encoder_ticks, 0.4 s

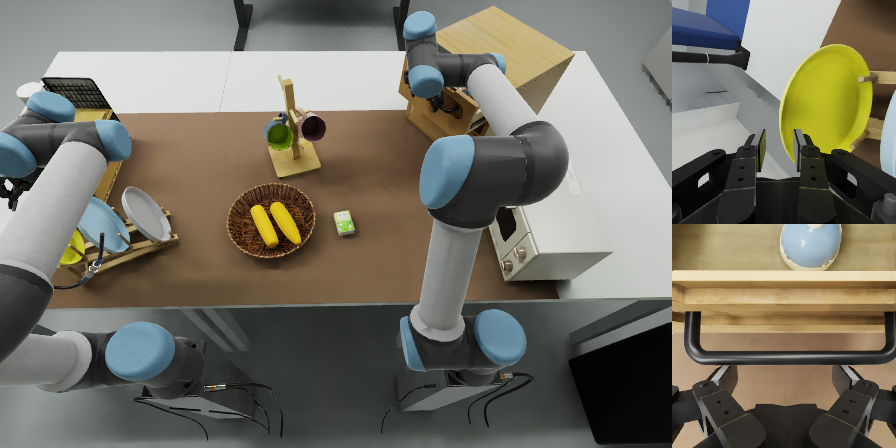R joints -181 -64 77 -114 -106 54, 712 -331 253, 18 -28 -94, -83 -56 0, 83. L joints -176 -100 111 -83 -51 -28, 326 697 298, -28 60 -74, 32 -67 -67, 26. Camera -193 -9 1022, 52 -3 -85, -4 -100 1
-7,1315,2925,751,841,2660,83,45,910,3313,1105,1463,1729,26

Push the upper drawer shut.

-34,1341,2892,751,846,2631,83,45,910,3313,1105,1463,1729,26
